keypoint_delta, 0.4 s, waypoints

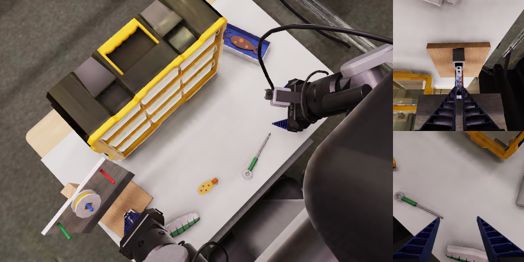R 212 921 237, -51 86 4, 6 0 100, 67. L -169 913 -42, -44 83 33, -60 0 -80, 10. Camera 1016, 0 98 19, 100 0 0

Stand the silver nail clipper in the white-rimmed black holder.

R500500500500500495500500504 L502519499503499507491500490
